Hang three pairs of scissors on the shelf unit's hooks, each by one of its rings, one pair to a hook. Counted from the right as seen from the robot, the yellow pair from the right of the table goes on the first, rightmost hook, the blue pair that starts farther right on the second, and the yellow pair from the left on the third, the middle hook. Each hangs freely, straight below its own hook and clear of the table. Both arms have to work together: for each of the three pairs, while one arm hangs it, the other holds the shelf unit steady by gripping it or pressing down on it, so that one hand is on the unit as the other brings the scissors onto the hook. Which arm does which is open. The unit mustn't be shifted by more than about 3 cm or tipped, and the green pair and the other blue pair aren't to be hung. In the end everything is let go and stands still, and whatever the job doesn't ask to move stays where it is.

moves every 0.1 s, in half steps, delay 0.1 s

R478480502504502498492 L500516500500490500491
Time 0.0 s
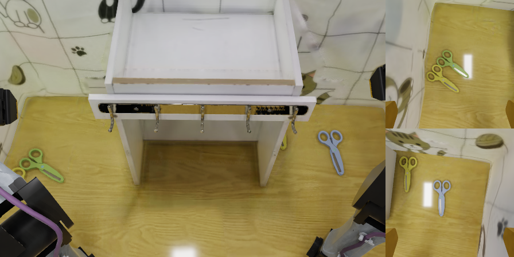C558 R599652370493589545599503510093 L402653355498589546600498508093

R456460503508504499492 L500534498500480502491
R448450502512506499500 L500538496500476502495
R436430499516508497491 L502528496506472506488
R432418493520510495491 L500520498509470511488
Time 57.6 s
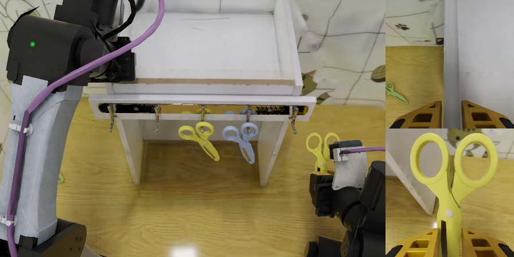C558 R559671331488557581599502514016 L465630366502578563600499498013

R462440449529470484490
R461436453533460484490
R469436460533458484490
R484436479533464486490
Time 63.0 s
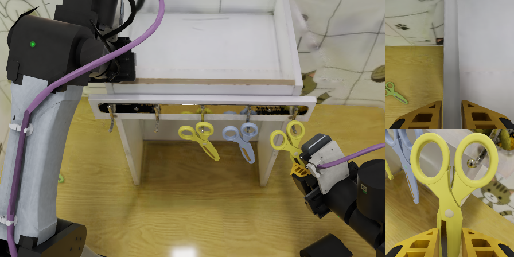C558 R546657332459543580580474554016 L465630366502578563600499498013

R504522498
R502516498
R500510498
R498506498
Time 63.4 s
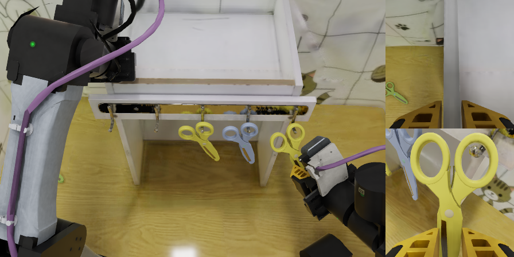C558 R547659332460544581580475554016 L465630366502578563600499498013

R500504498
hold
hold
hold
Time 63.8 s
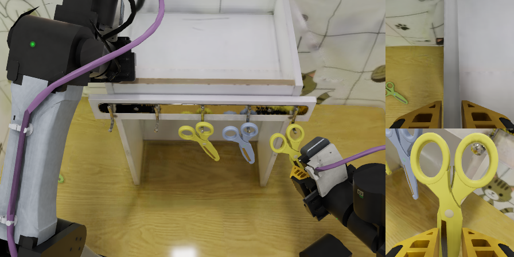C558 R547659332460544581581475554016 L465630366502578563600499498013

hold
hold
hold
hold
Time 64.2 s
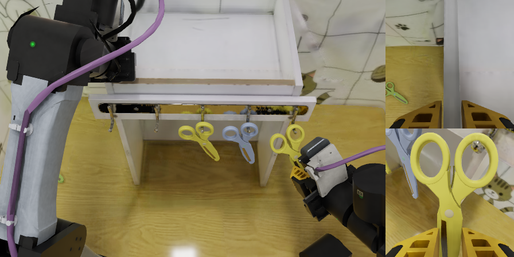C558 R547660332460544580580475554016 L465630366502578563600499498013

hold
R498498500500500500528
R498498500500500500528
R500498500500500500522
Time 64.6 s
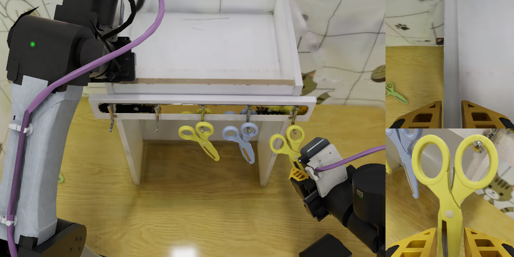C558 R547660332460544580580475554031 L465630366502578563600499498013

hold
hold
hold
R517492487502506502500
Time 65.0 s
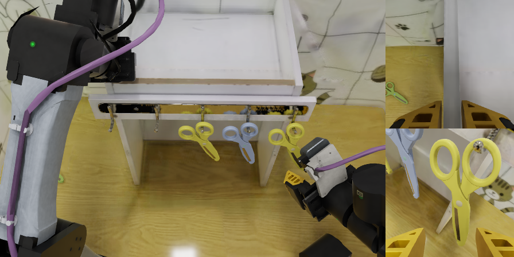C558 R547660332460544580580475554042 L465630366502578563600499498013

R534486472504514504500
R551478464506522504500 L500500500500500500540
R557470460508526507500 L500500500500500500540
R541474463508518503500 L500478500508500499540
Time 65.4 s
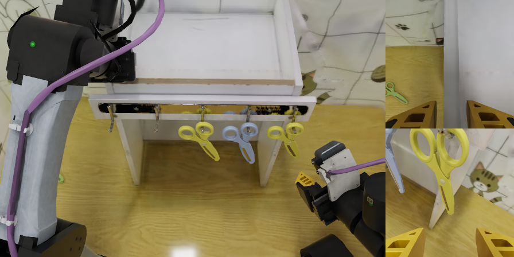C558 R554657329470541586588475542042 L465630366502578563600499498050

R538482471506522502500 L500458502516500499515
R540484481504528500500 L498436502526500498509
R537480485504530500500 L496422502532498498500
R531478488506526500500 L486414495536494499500
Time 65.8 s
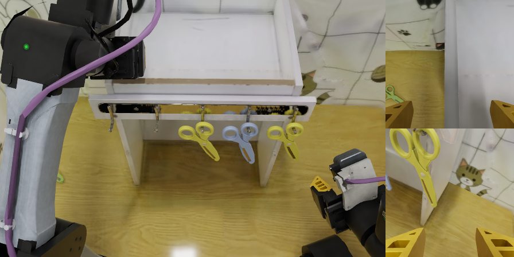C558 R559656326481540590592476530042 L465626366503574567600498498065

R525478492506524500500 L477408488538492499500
R515482493504516500500 L473416488536490499500
R510482495504512500500 L467422480534490498500
R502482494504506500500 L466430477530490498500
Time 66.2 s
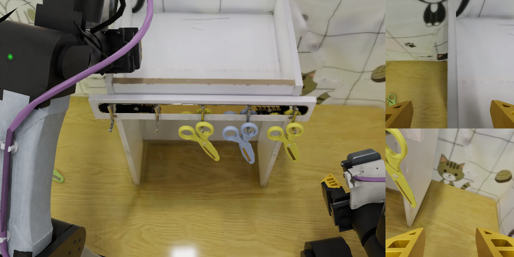C558 R565654325497538592596476513042 L463617364503567575600497498065

R500484496504502500500 L463436479528488498500
R498484498504502500500 L465440483528488498500
R496486498 L471446484526490500500
R496484498504500498500 L473450488524490500500
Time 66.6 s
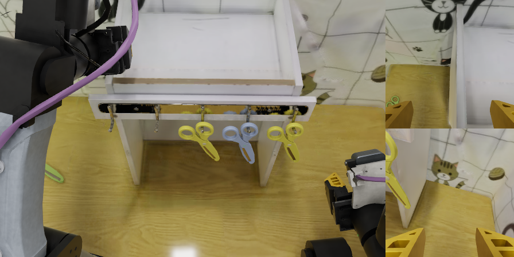C558 R566654325501538593597476509042 L460613361502561579600495501065

R496484500 L475456490522490500500
R496482500504500498500 L474458494520490499500
R494482500 L477460492520492499500
R494482500504498498500 L478462492518492501500
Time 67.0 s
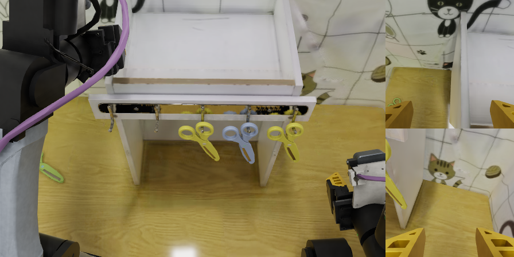C558 R567654325504538593597476506042 L458611359500559581600495504065

R492484499 L482464495518494501500
R492484501502494498500 L486466497516494501500
R490484501502492498500 L486468499516494501500
R490484501502492498500 L486468499516494501500
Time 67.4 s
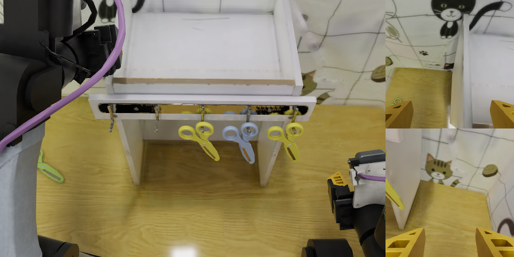C558 R567653325505537593597476504042 L457610359500558581600494504065

R492490501502494498500 L486468499516494501500
R494496504 L488472499514496501500
R496498504 L492478499510498501500
R498498504 L496486500506498500500
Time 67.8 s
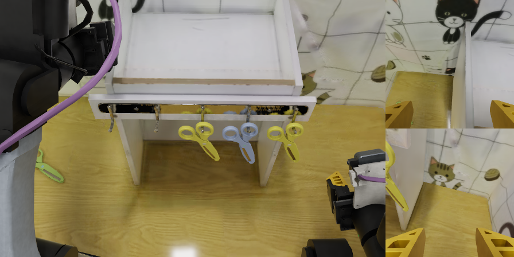C558 R566652325502536593597475507042 L456607359498553585600494506065

L500494502
hold
R502496500
R502496500
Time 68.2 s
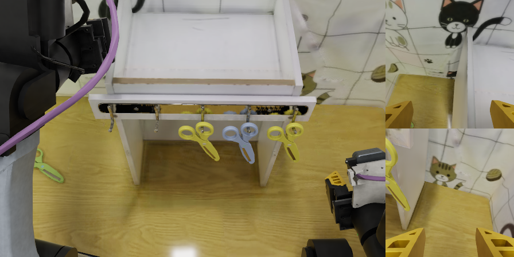C558 R566652325502537593597475508042 L455606359497552585600494507065

hold
hold
hold
hold
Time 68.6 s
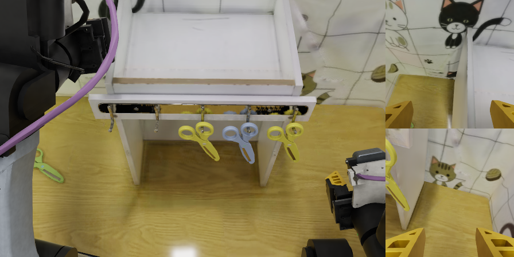C558 R566652325502537593597475508042 L455605359497552586600494507065

hold
hold
hold
hold
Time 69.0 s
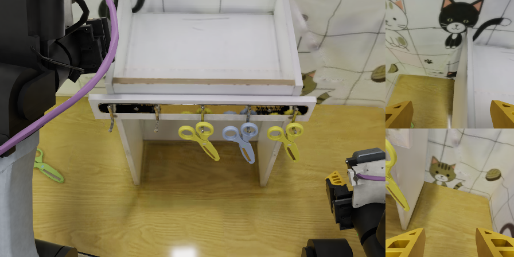C558 R566652325502537593597475508042 L455605359497552586600494507065

hold
hold
hold
hold
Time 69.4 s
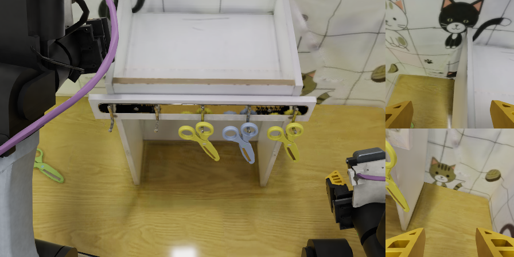C558 R566652325502536593597475507042 L455605359497552586600494507065

hold
hold
hold
hold
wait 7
done
